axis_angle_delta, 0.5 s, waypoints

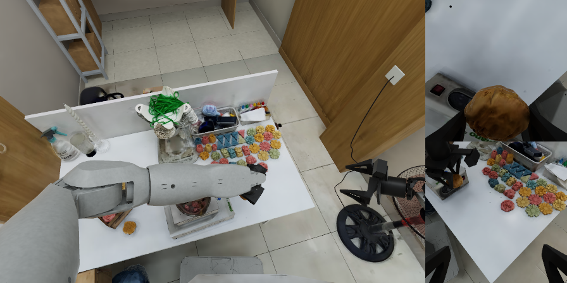R 395 -386 295, 39 73 -56, 88 -47 1, 89. L 396 -73 125, 4 -3 -100, -62 -79 0, 59. Base. Head 0 60. Camera 160 59 956, 50 0 -87, 0 -100 0

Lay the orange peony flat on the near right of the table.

right position: 0.0 0.0 0.0
left position: -4.6 -4.9 -9.4; rotation: 0.45 0.89 -0.07 3.3; gripper: 5.2
base: 0.0 0.0 0.0
